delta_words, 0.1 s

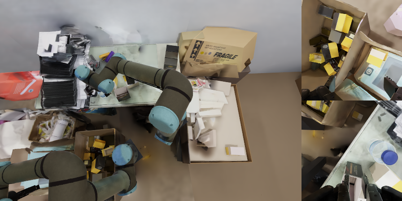R -294 989 419, 14 99 8, -60 3 80, 25. L -681 1020 -181, 16 98 14, -88 21 -43, 87. Camera 1186, 0 94 34, 100 0 0

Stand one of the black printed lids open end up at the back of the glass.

R right 55 up 11 away 54 tipaway 3 cw 16 tipright 2 close 1 L open 1
